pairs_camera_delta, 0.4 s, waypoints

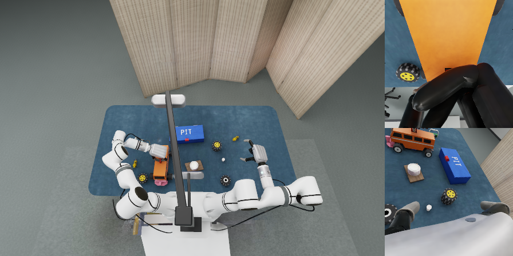R 313 136 1111, -72 -9 69, 25 -96 13, 98, tips -5 66 147, -11 154 152, -14 79 81, -30 80 71, -46 83 61. L -214 220 1225, 0 79 61, 100 3 -3, 9, tips -2 95 116, 21 108 143, 18 80 81, 34 81 71, 54 79 71. Camera 1288, -1 -48 -88

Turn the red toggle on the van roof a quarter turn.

L: position x=+0 y=+0 z=+0 rotation rx=+0.4 ry=+0.9 rz=+1.8 grip=-9 thumb thumb_x=+0 thumb_y=+0 thumb_z=+0 index index_x=+0 index_y=+0 index_z=+0
